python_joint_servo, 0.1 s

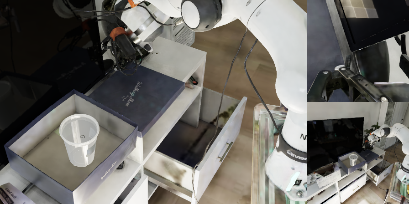R joints -41 71 2 -65 68 142 25, 675 -451 573, 67 20 -71, 68 -55 49, 78. Camera 218 695 1490, 16 -72 -68, -98 -22 0
arm.servo_j([-0.719, 1.232, 0.028, -1.131, 1.184, 2.480, 0.429])
arm.gripper.move(0.078)

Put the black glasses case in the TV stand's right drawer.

arm.servo_j([-0.686, 1.343, -0.018, -0.957, 1.113, 2.434, 0.567])
